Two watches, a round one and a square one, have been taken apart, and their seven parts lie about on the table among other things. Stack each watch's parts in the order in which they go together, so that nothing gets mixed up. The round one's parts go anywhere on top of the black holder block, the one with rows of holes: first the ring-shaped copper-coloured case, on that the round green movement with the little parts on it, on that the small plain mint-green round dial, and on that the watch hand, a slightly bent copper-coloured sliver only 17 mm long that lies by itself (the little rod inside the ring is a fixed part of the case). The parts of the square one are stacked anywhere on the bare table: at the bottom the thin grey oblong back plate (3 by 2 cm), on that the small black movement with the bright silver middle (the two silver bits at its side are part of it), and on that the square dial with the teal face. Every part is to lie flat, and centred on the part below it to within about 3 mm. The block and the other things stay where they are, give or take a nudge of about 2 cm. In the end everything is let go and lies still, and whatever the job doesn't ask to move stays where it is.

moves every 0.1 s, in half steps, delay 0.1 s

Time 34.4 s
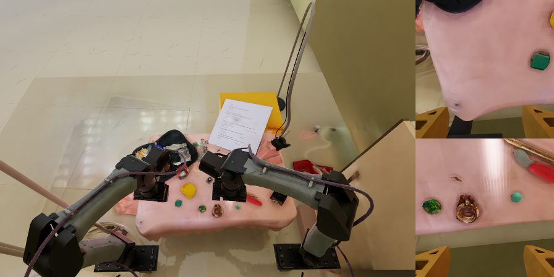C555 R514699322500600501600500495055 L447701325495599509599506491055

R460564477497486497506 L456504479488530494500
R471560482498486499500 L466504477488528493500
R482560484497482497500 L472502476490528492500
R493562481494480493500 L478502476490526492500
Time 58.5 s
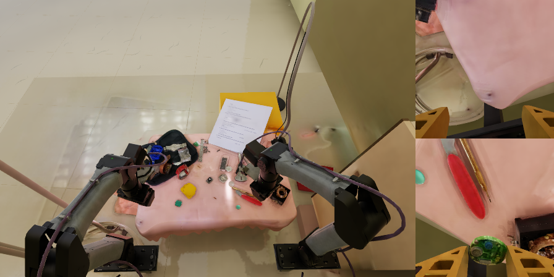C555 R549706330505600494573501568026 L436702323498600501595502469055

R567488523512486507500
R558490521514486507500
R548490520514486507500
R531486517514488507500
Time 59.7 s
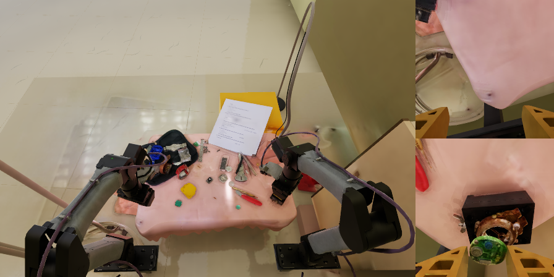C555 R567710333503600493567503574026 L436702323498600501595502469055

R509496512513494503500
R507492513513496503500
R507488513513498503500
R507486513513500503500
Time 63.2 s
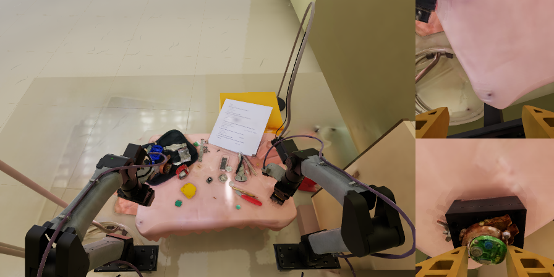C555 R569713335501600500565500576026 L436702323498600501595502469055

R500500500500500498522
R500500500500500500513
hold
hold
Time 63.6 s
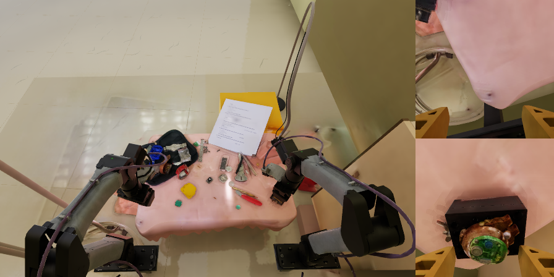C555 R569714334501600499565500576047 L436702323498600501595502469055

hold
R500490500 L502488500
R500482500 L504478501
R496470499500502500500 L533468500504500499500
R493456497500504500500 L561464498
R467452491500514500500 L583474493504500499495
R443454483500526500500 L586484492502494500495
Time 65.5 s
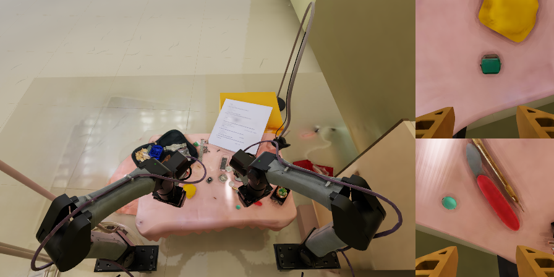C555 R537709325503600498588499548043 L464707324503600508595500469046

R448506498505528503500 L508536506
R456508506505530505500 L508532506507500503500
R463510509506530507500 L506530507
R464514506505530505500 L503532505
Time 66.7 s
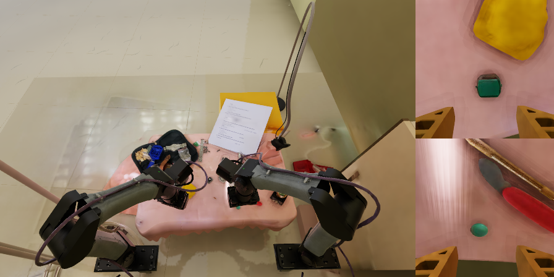C555 R528717324502600499599498512043 L466715326504599514595500469046

R495510495500520500500 L500514500
R495506495500510500500 L503506503
R495504495 L502506501
R495506495 L500506500
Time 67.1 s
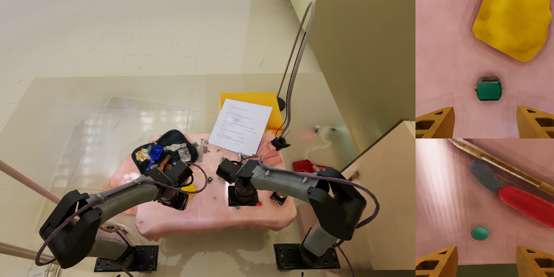C555 R528717324501600499600499502043 L466717326505599515595500469046

R497504495 L500506500
R497504495 L500504500
R499504496
hold
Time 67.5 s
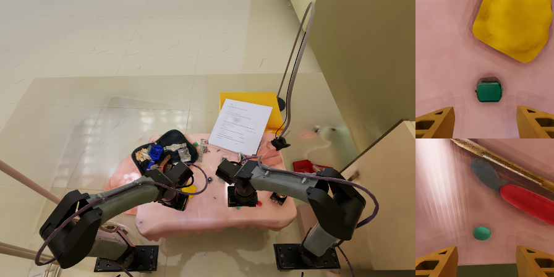C555 R527718324501600499600499501043 L466717326504599516595501469046

hold
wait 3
R500504498 L502506500
R497510497 L502512500
R497516495 L504520499
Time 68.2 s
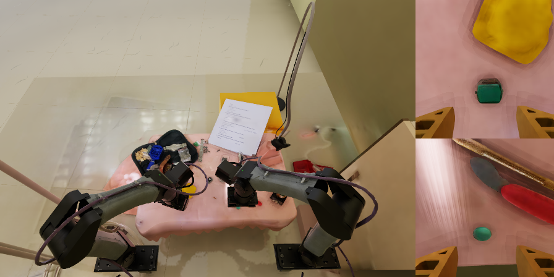C555 R527718324502600499600498501043 L466718326504598517595501469046

R495520497 L504524501
R496514499 L504522501
R494512501 L505520503
R494512501 L505520503
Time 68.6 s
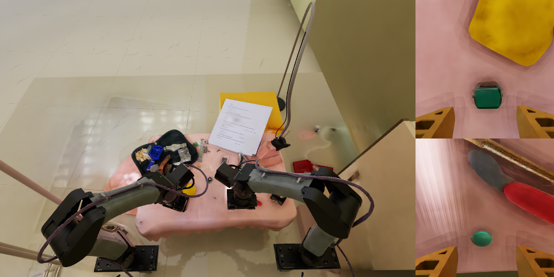C555 R527721323502600498600498501043 L467720326504598517595501469046

R496510501 L502518501
R498510500 L500520500
R498508500 L500518502
R498508500 L500518502
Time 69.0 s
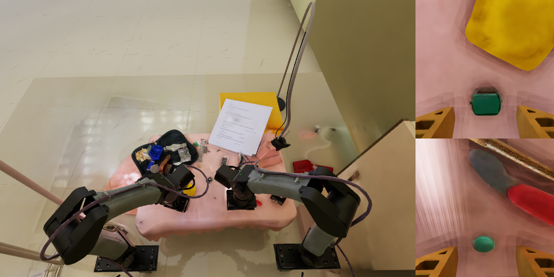C555 R527723323502600498600498501043 L467722326505598517595501469046

R498508500 L500516502
R498506500 L500514500
R498504500 L500512500
L498512499
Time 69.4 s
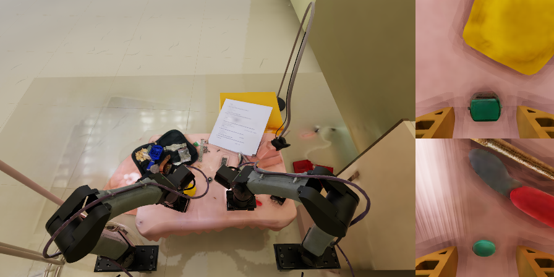C555 R527724323502600498600498501043 L467723327505598518595501469046

L498510499
L498510499
L498510499
L498510499
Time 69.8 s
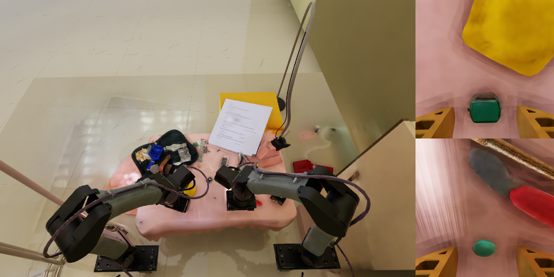C555 R527724323502600498600498501043 L467723327505598518595501469046

L498508499
R500502500500500500495 L500504500499500502495
R500502500500500500495 L500504500499500502495
R502502500500500500490 L500504498498500500490
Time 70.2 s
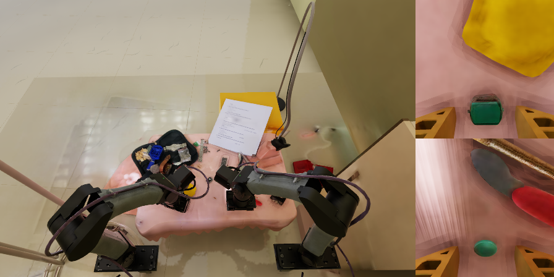C555 R526724323501600499600499501039 L467724327504598517595501469042

R502502501500500500490 L500504498498500500490
R502502501500500498490 L498504499499500502490
R504502499500500498490 L497504497499500502490
R504502499500500498490 L497504497497500503490
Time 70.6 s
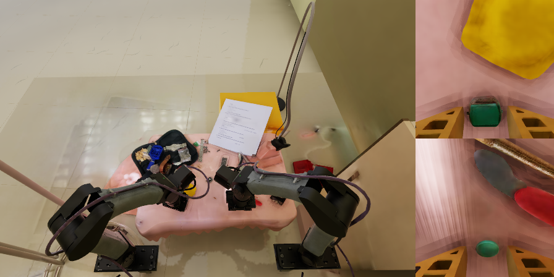C555 R526724323501600499600499501026 L468724327504598518595501469028

R502502500500500498490 L497504495497500503490
R502502500500500498490 L497504495496500501490
R502502500500500498492 L497502497498500500495
R502502500500500498492 L497502497498500500495
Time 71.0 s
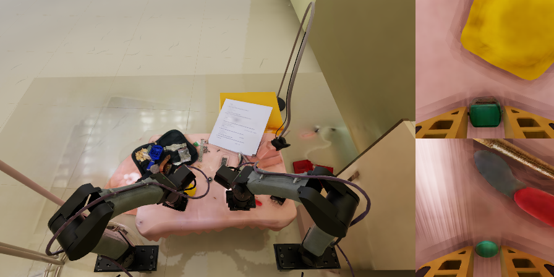C555 R526724323501600499600499501017 L468724327504598518595501469024

R502502500500500498495 L497502497498500500495
R502502500500500498505 L497504497498500500505
L497502497
L497504497
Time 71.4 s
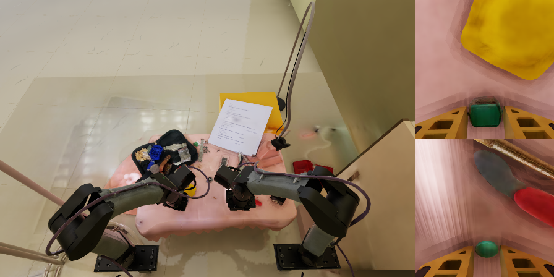C555 R526724323501600499600499501017 L468724327504598518595501469024

L497504497
L497502497
L497502497
L497502497
L497502497
L497502497
L497502497
L497502497
L497502497
L497502497
L497502497
R502480500 L497488495
R504460499 L496474493498502500500
R513422503500496498500 L509448502498508500500
R522382507500492500500 L518424508498514500500
R542374515502490501500 L544418531501518498500
R566380517503488503500 L560430544503520495500
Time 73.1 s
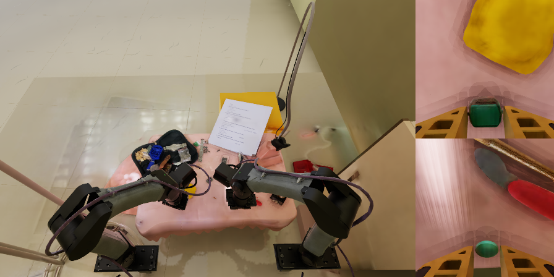C555 R526718323502600499600498503017 L469719328503599516595502467024

R586404515500490498500 L560450544500520498500
R596430514497488497500 L558470544498520500500
R596446516500486498500 L562474545498522499500
R597454518500484502500 L565474548499522496500
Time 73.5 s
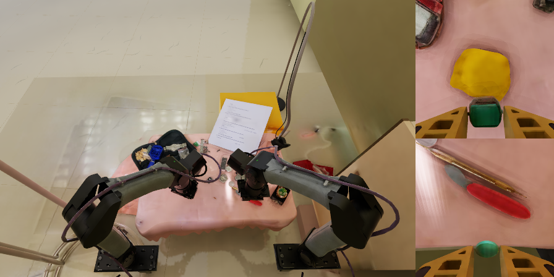C555 R537708327502600499600498504017 L477714337504599517592503461024

R600468514500482500500 L567476548501522496500
R601478509500480498500 L564478547501522496500
R594484507500480500500 L559480540499522494500
R583484505500480500500 L553482535499522494500
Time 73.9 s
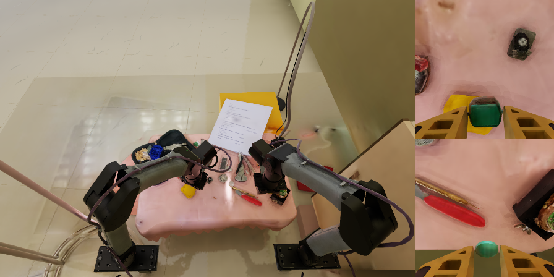C555 R550706331502600498600499506017 L485714344504598517589504455024

R569484504502480501500 L545484526499522494500
R556484503502480501500 L540484521499520494500
R539482499504484501500 L530480514499516494500
R531482503507484503500 L527482512499516494500
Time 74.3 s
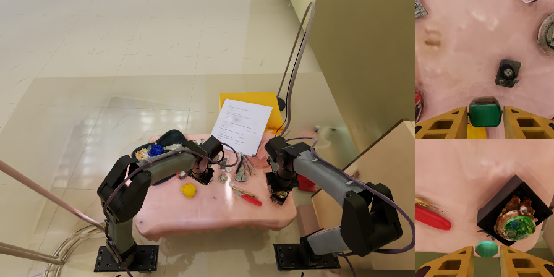C555 R562708333502600496599498512017 L491716350505599516585504448024

R528482504507486503500 L525482511499518494500
R530484505507488503500 L527484512501518494500
R524482507509490504500 L525484509501516494500
R520486508509490504500 L523484509500516492500
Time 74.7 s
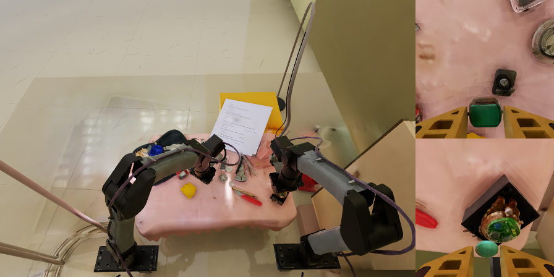C555 R565709333502600495599498516017 L493717351505599515582505444024

R516488508511488504500 L523486511500518492500
R513488511511490504500 L525486511500518492500
R509488512511488504500 L524486513502520491500
R507490513511488504500 L524486513502524489500
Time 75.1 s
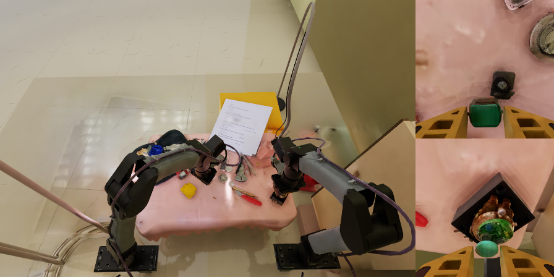C555 R567710333503600494598499521017 L493718351505599514578505438024

R507488511511490504500 L522482513502520489500
R507486511511494504500 L521482511502514489500
R505482511511496504500 L521480511504510489500
R505482511511498504500 L521478511504506489500
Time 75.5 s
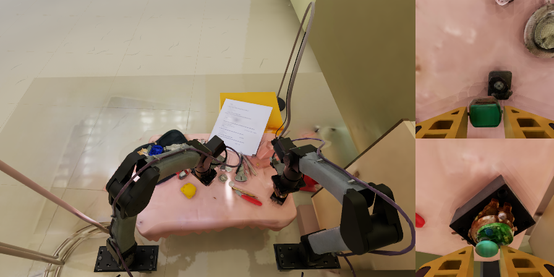C555 R567711333502600494597499524017 L494719351505599512574505433024

R505480511509498502500 L521478511504506489500
R506480509509498502500 L521478511504504489500
R504480509509500502500 L519478512504504491500
R502484508509500502500 L515480511504502491500
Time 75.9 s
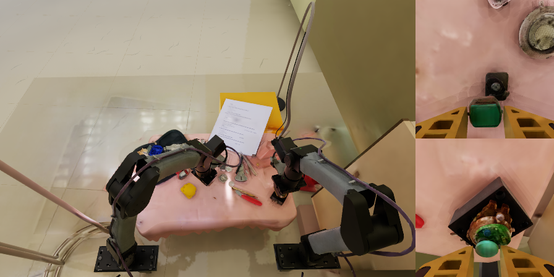C555 R568710334502600496597499525017 L495719351507599512573503431024

R501490504 L510486508503502495500
R500494502 L503490503
L501492504
L499494502
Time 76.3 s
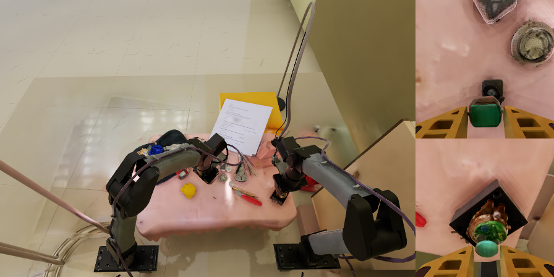C555 R568709334501600499597499525017 L497717352510599513572502430024

L498494500
L498494500
L498494500
L498494500
L498494500
L498494500
L498494500
L498494500
L499494502
L500494502
L500496502
L500496502
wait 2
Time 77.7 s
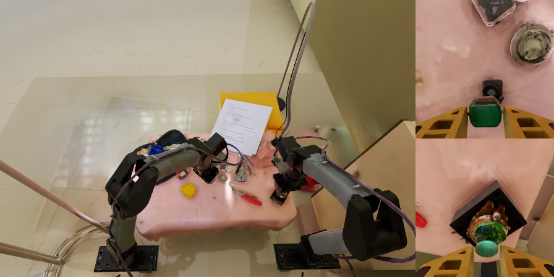C555 R568709334501600499597499525017 L497717352510599513572502430024

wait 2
R502504500 L502504500
R504508499 L504508499
R506512499 L507514496
R506516499 L509520494
R503516497 L509520494
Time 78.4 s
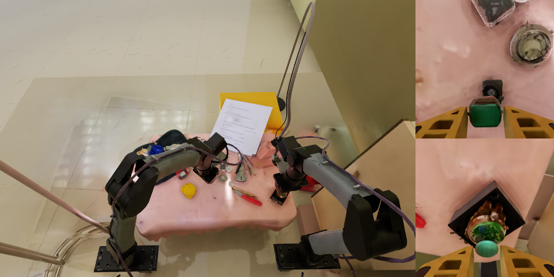C555 R568709335501600499597499524017 L497717352510599514572502430024

R503520497 L509524494
R503522497 L508530492
R503524497 L508532492
R501524498 L508536490
